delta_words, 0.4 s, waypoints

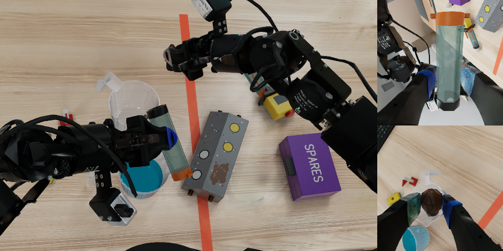R 97 666 414, -64 68 35, 71 36 60, 22. L 78 598 233, 84 44 33, -51 84 17, 27. Camera 865, 17 91 39, 98 -18 0

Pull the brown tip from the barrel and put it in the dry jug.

R left 34 down 36 near 34 tipaway 2 ccw 2 tipright 1 close 22 L left 2 up 4 near 4 tipaway 0 close 27
